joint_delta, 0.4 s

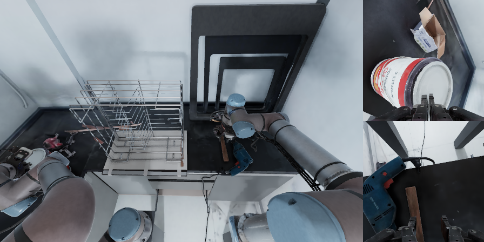R joints 95 -93 114 -110 -90 15, 430 -148 184, 0 0 -100, 17 99 0, 40. L joints 150 -94 123 -160 -103 106, 214 837 266, 52 43 -74, 57 47 67, 4. Camera -78 72 945, 65 3 -76, 3 -100 -2

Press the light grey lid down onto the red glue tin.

R500500500500500500499 L463539347770564501496
